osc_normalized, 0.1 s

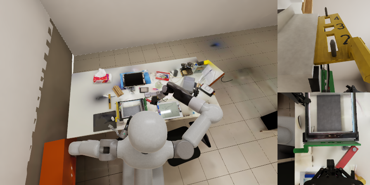R 413 -73 179, -7 47 -88, 99 15 0, 0. L 311 116 85, 93 -36 -1, 1 -1 100, 2. Camera -80 33 1331, 46 1 -89, 0 -100 -1

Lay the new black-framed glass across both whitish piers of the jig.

[0.000, 0.000, 0.000, 0.000, 0.000, 0.000, 1.00, -0.001, 0.006, -0.018, 0.001, 0.004, 0.004, 1.00]
